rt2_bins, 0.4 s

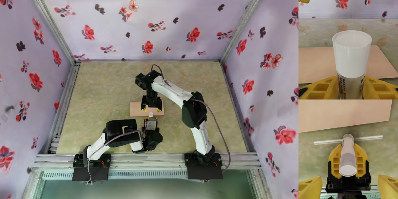R 254 -23 128, -18 0 -98, -6 -100 1, 63. L 239 -21 42, 99 -5 -13, -5 -100 2, 25. Camera -175 -1 960, 51 -1 -86, -1 -100 0

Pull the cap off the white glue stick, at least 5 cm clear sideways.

0 122 131 122 128 128 128 81 128 128 128 128 128 128 255
